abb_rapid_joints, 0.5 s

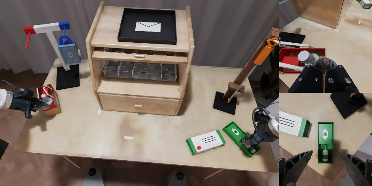R joints 17 -12 -46 -76 48 35 46, 377 -510 70, 12 9 -99, 58 -82 0, 76. L joints 14 -31 22 -41 -60 -14 -66, 479 422 86, 28 -56 -78, -89 -45 0, 2. Camera 83 -40 821, 56 3 -83, 5 -100 0
T_ROB_R: MoveAbsJ [16.6,-12.3,-46.4,-75.7,47.8,35.4,46.4], vmax, fine, tool0;
T_ROB_R: g_MoveTo 76.2;
T_ROB_L: MoveAbsJ [14.1,-30.6,22.0,-40.8,-59.7,-14.4,-65.8], vmax, fine, tool0;
T_ROB_L: g_MoveTo 1.9;

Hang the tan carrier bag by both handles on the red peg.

T_ROB_R: g_MoveTo 76.4;
T_ROB_L: MoveAbsJ [8.1,-26.3,21.9,-47.3,-56.9,-10.0,-66.8], vmax, fine, tool0;
T_ROB_L: g_MoveTo 0.0;
